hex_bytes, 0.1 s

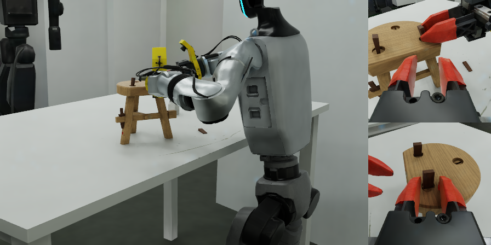R -69 189 1313, -94 25 -24, -24 1 97, 20. L -63 192 1249, -7 18 98, 100 0 7, 25. Camera 352, 0 23 97, 100 -1 0

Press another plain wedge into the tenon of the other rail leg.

8168027AD7F27ED80CC3476F8277D08187D57FAB5B
